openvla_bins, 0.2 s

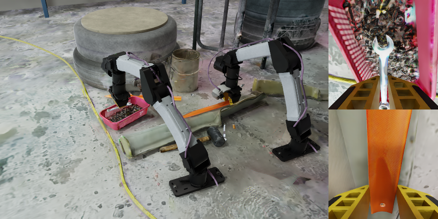R 323 -42 1371, 2 83 56, -53 -47 71, 34. L -206 -19 1277, -7 76 65, 55 57 -61, 10. Camera 788, 0 -83 -56

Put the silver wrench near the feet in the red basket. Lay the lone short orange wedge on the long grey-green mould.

129 129 127 128 128 128 0 128 142 138 123 131 125 0
